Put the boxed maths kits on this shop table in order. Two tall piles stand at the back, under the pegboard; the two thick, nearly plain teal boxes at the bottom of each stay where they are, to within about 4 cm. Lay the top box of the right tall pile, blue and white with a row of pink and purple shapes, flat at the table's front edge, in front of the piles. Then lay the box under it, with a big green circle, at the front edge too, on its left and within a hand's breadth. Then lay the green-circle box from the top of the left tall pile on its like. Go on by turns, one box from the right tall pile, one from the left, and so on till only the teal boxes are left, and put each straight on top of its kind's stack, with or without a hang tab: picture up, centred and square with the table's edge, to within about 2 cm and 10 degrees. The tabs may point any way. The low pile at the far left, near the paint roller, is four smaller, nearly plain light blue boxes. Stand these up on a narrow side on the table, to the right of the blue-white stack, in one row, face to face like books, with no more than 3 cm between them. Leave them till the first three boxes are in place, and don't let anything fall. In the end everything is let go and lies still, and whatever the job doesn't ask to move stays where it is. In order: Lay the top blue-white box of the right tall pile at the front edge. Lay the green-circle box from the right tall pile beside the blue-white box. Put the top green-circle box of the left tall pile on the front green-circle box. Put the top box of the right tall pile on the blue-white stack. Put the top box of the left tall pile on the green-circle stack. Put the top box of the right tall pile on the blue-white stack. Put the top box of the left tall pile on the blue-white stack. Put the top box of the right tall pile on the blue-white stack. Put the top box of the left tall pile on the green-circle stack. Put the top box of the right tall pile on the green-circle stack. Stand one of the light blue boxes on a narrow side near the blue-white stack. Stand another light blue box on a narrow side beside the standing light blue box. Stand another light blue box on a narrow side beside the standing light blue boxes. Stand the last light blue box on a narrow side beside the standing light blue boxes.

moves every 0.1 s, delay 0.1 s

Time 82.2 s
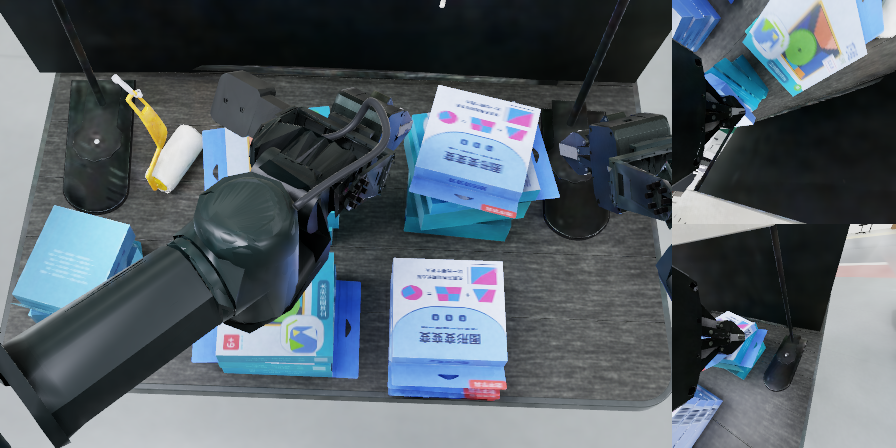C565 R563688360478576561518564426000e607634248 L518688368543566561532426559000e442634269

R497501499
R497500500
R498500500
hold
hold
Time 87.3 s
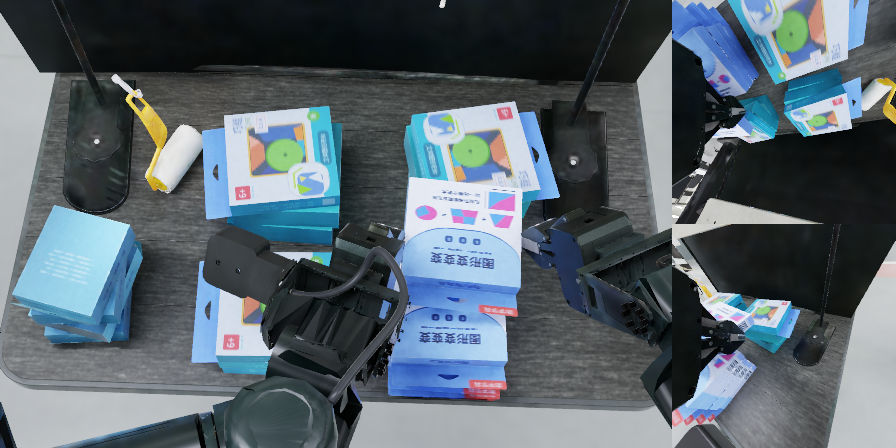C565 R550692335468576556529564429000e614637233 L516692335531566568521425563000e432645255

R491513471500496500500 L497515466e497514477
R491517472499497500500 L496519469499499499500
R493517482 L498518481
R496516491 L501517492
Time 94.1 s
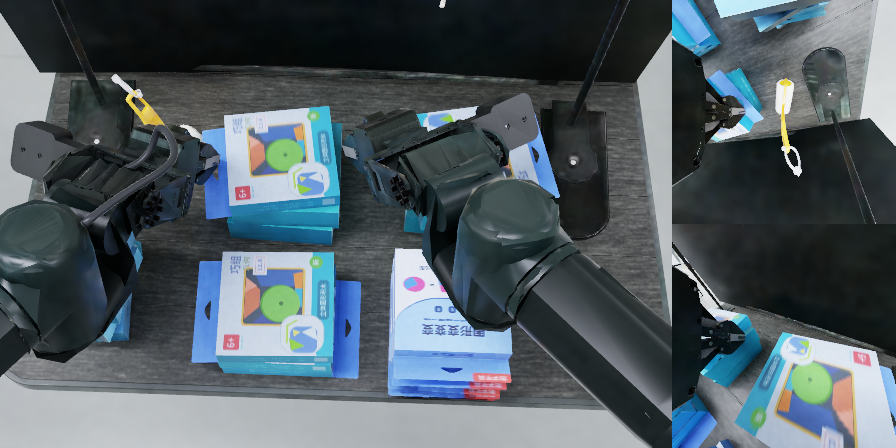C565 R507702368466576556531565430000e566636266 L467702365528575559523435572000e416633259

R494506498 L506506499
R492501499e498495504 L508502499
R493501499e499494505 L507501500
R495497499 L507498499
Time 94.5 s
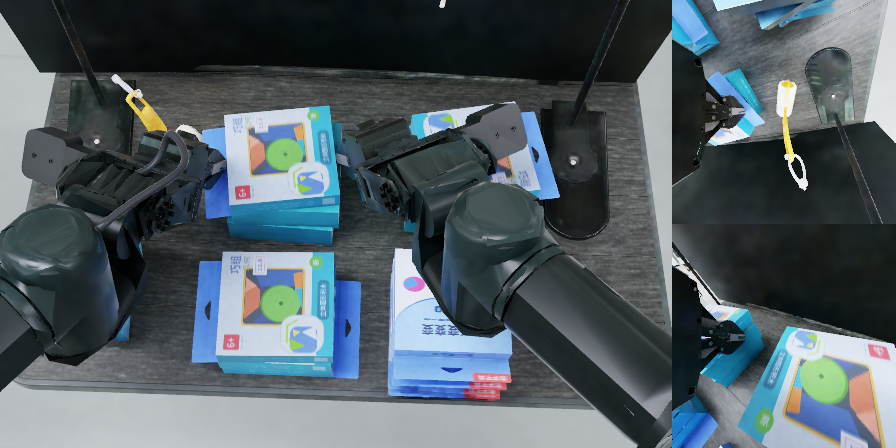C565 R504704368467576555530564429000e564635266 L468704365528576559523435572000e417634259

R496494498 L506495499
R496485499 L506485499
R495477499 L504477499
R495482500 L504483500
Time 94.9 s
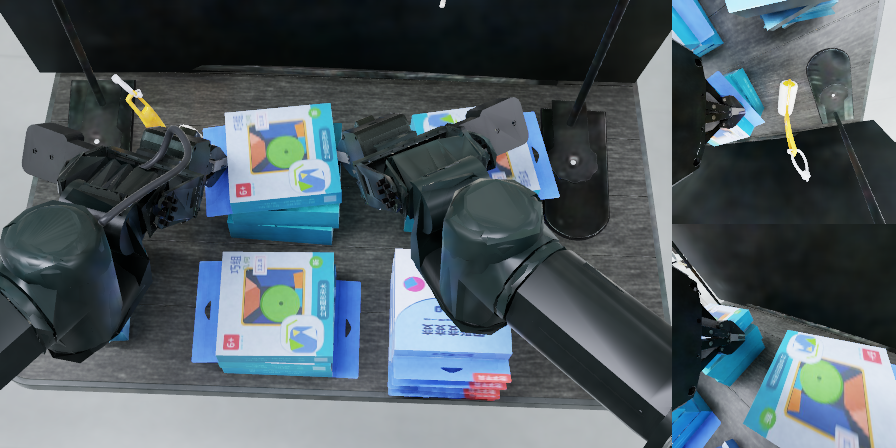C565 R505701368468577555531563429000e566634267 L469701365527576558524436573000e417634259

R495492500 L504493500
R495498499 L505499499
R495499499 L505499499
R495499499 L504499499
R496499499 L504499499
R496498499 L504499499
R496499499 L503500499
R496499498 L503500499
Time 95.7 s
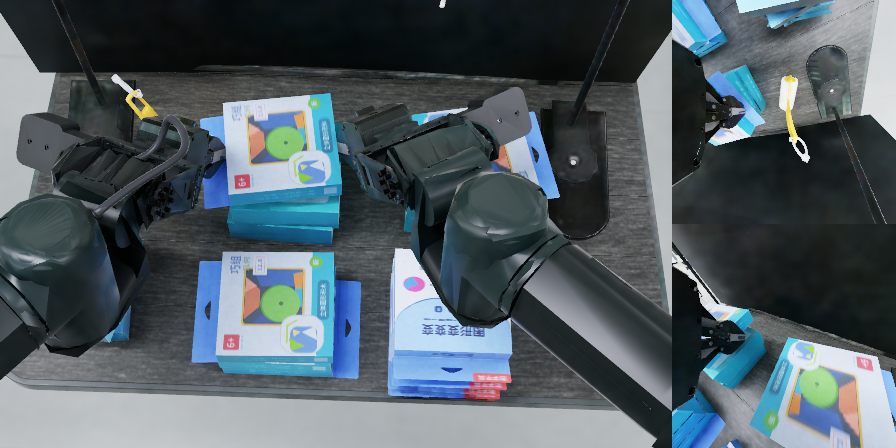C565 R505698368468577555531564429000e568634267 L469698365527576559523435573000e415633259

R496499498 L503500499
R496499499 L503500499
R496499499 L503500499
R496499499 L503500499
R496499498 L503500499
R496499498 L503500499
R496499499 L503500499
R496499499 L503500499
R496500499 L503500499
R496498484 L502498485499501500500
R495496469500500501500 L502497471499502500500
R494498471 L502499475
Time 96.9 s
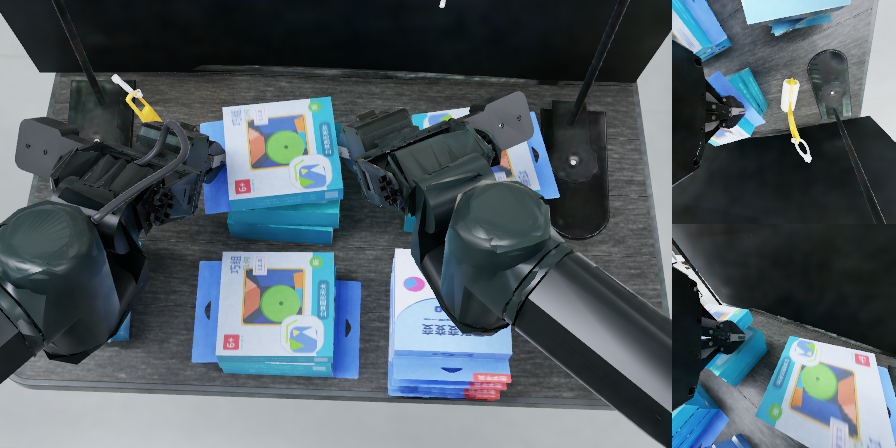C565 R505697364468577556531564429000e570636265 L469697362528576558524436573000e413633257

R494498471500501501500 L501499475500503500500
R495496466500503501500 L501496471500504500500
R493498464499502501500 L500497471500504500500
R493498463500502501500 L500498471500504500500
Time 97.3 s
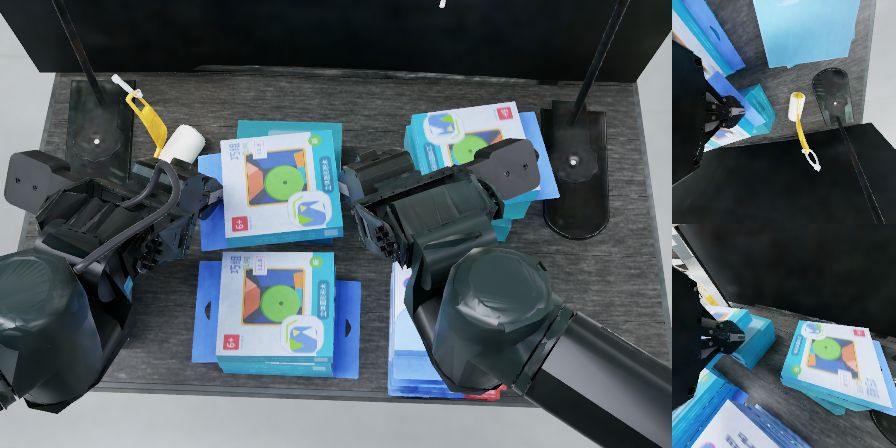C565 R505695353470576557527564428000e577641259 L469696351530577557527436572000e406633251

R494498462500503500500 L500498470500505500500
R494501463 L500499472500505500500
R494502463499501501500 L501500471500504499500e487500480
R495504461500502501500 L502502468500504499500e488501478
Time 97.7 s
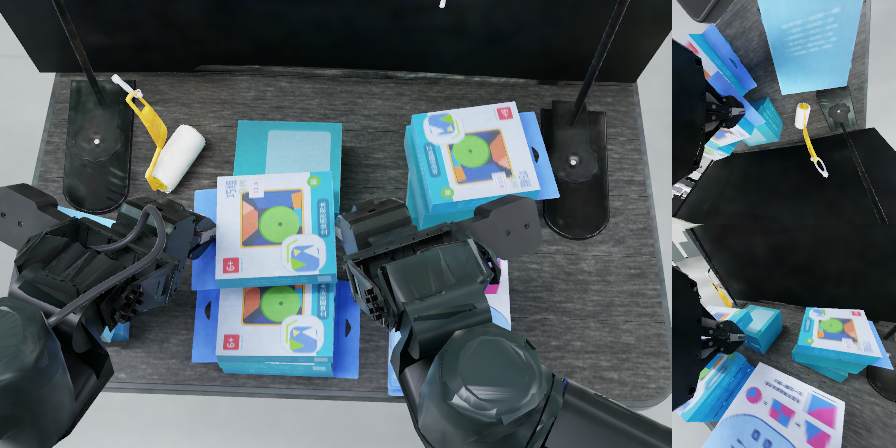C565 R504694339473576559523564427000e580646252 L468695339533576555531436570000e399631244

R495505467499502500500 L501504472499503500500
R495510472 L501508476
R495513475 L501511477500502499500
R496517482 L502516483
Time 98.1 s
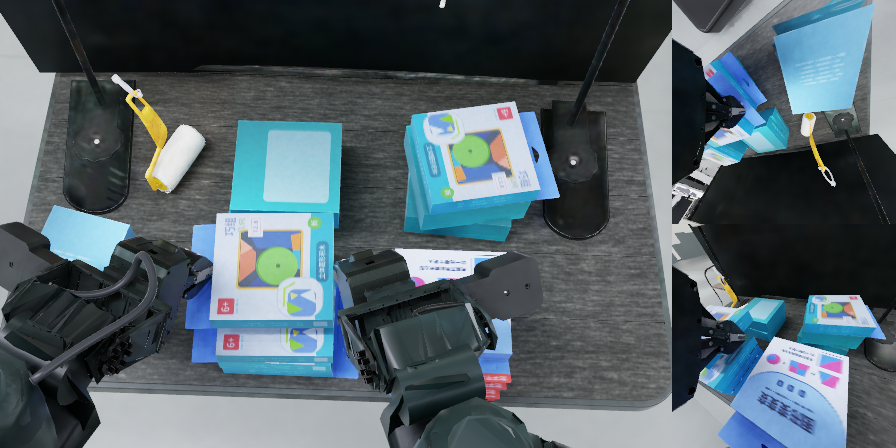C565 R504696328475576560521564426000e581649247 L468697329534576554533436569000e396631238

R497516492 L503515493
R498512497 L504512498
R498510497 L503510498
R501505498 L499505498
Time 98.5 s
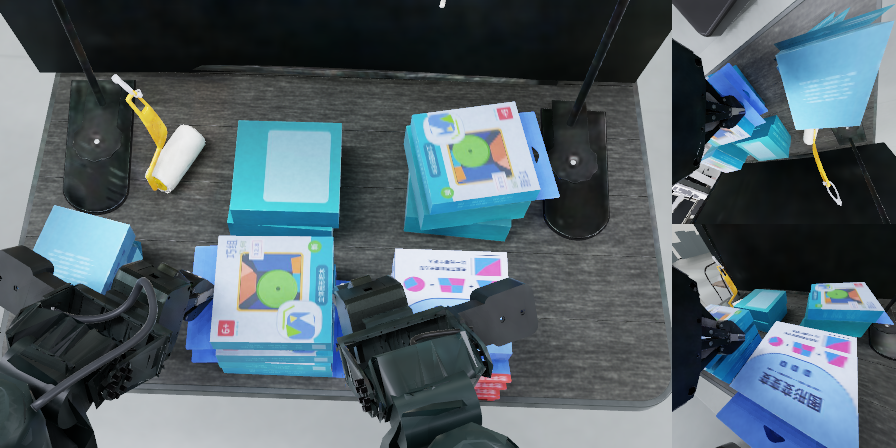C565 R503701325475576559521564426000e582651244 L468702327535577554533436569000e395632236

R504502498 L496502499
R507500499 L493500499
R509498499 L489498501
R510484500 L488484502
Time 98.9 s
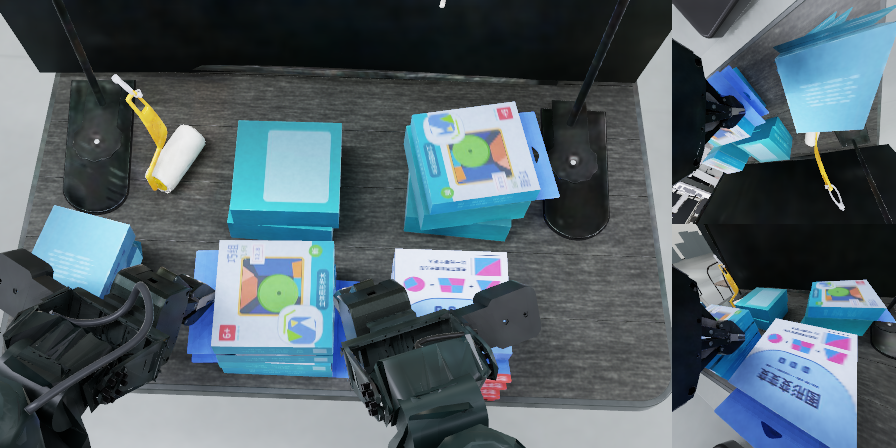C565 R504701324473576559522564426000e583651243 L468702326537576553534436569000e395631236

R511472501 L488470503
R508480504 L489478504
R506495503 L491493504
R507503501 L492502502
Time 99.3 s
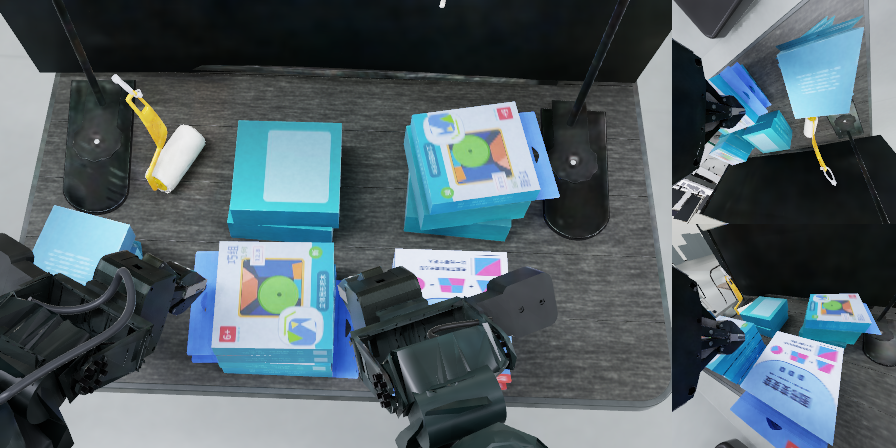C565 R505693324472576559522564427000e586649245 L466694326538576553534435569000e392627235

R506503501 L492502502
R506503502 L492502502
R506503501 L494502502
R505503501 L496502501
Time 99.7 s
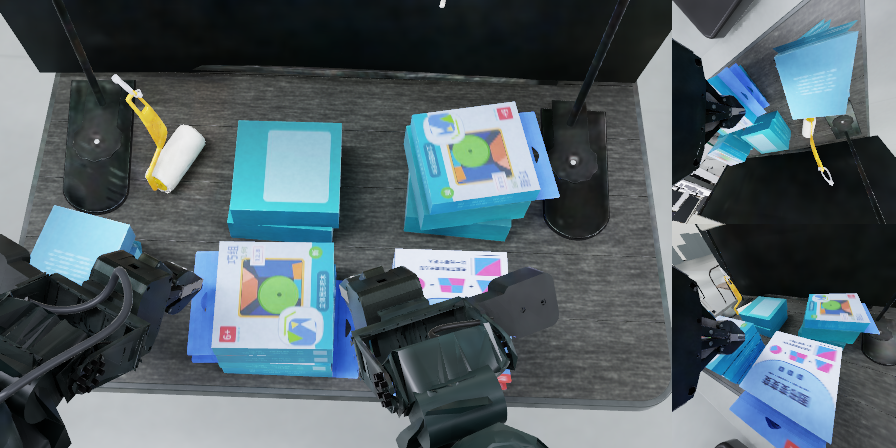C565 R506694324473576559522564426000e586649245 L465694326537576553534436569000e391627235

R503502501 L498501501
hold
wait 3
R512499509 L512498508
R524497517 L524497516501499500500
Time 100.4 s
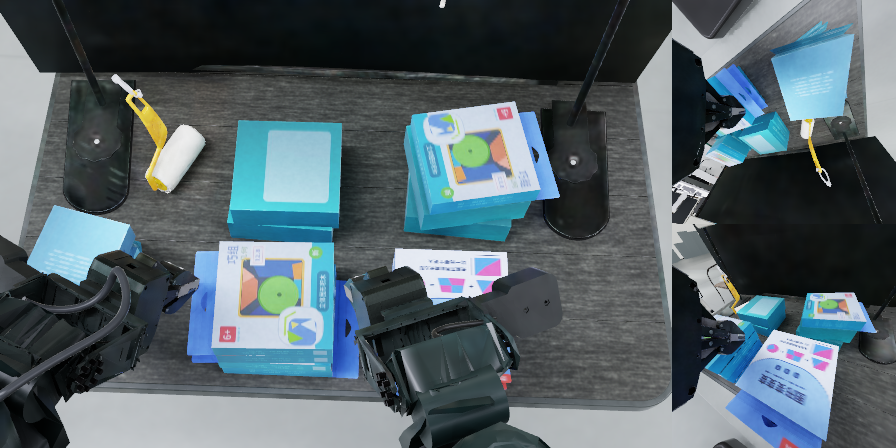C565 R507694325474577558522564426000e587649245 L465695327536577553534436569000e392628236

R523494518 L525496514
R521495518501499500500 L524498513501500499500
R524498520501497501500 L525499517502499499500
R529497523 L528498515
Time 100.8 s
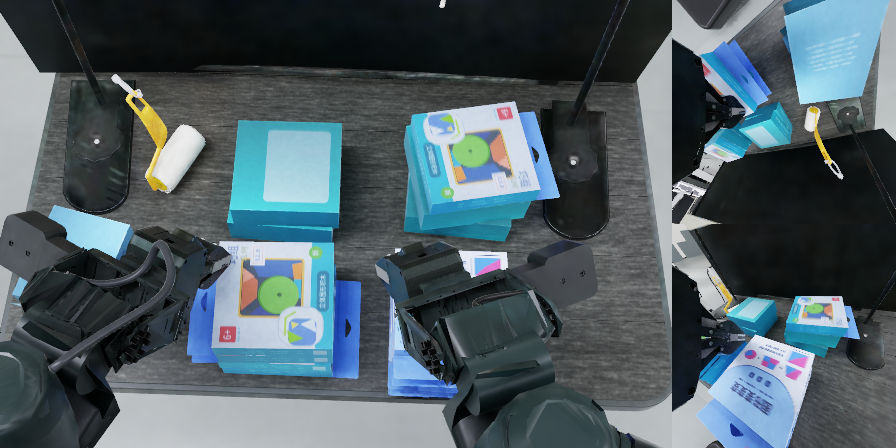C565 R516694331472577558523564426000e593646245 L474694333535576555532435569000e399633241

R527497522500498500500 L527499515502500499500
R526497523500496500500 L528499517503499499500
R529496524 L527499514
R527497522501498500500e509493501 L527499514502499498500
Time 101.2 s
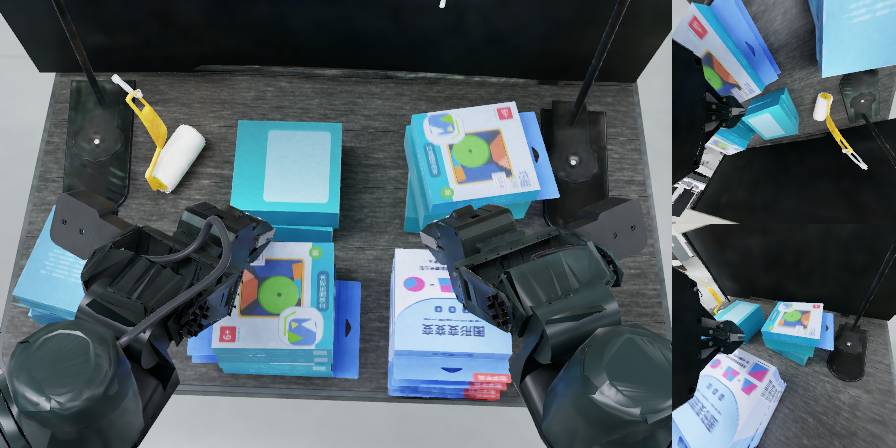C565 R528694340470577557526564427000e600641246 L484693340535573558531432567000e408638247

R527498522501496500500e509493502 L527499516503499498500e527512510
R528498522500498500500 L527500514502499499500
R528498523500498500500 L526500514502499499500
R527497524501497500500 L528500515502499499500
